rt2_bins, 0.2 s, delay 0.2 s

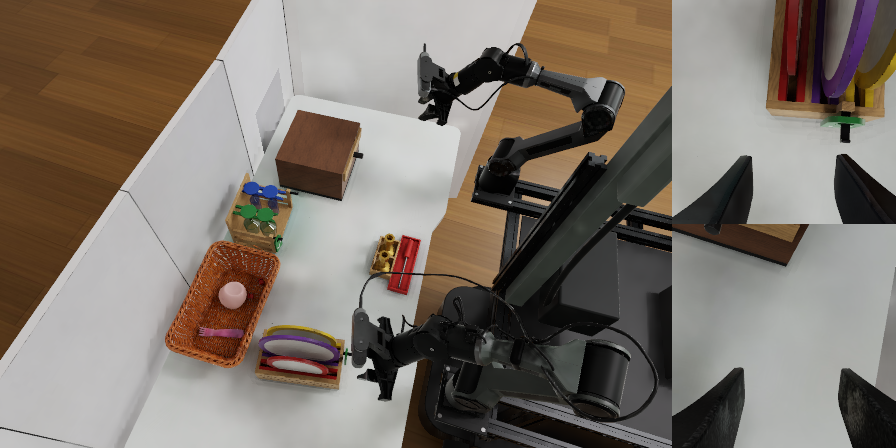R 242 -347 242, 51 -5 -86, 24 -95 20, 48. L 218 326 142, 47 15 -87, 24 -97 -4, 44. Camera 206 568 1107, 15 -50 -85, -96 -29 0

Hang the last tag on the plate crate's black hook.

0 128 128 128 128 128 128 132 135 148 157 131 120 132 143
